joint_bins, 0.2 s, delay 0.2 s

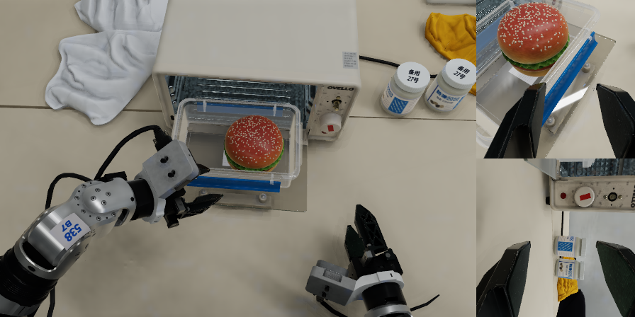R joints -3 -65 37 -37 -29 39 -14, 289 -179 65, 96 15 -24, 24 -2 97, 52. L joints -53 53 -25 -17 -51 55 -21, 326 34 106, 43 -73 -53, -87 -48 -4, 40. Camera 92 -13 654, 45 1 -89, 3 -100 0

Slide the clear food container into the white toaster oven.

128 128 128 128 128 128 128 161 140 100 139 110 112 147 189 125
